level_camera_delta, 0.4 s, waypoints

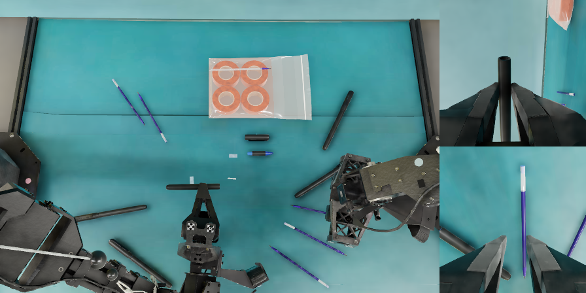R 217 759 118, 1 100 0, -24 0 -97, 16. L -26 699 136, 11 -1 99, -3 100 1, 9. Camera 801, 0 95 30, 100 0 0

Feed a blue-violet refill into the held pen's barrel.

R505513497500496499501 L500500500500500500491
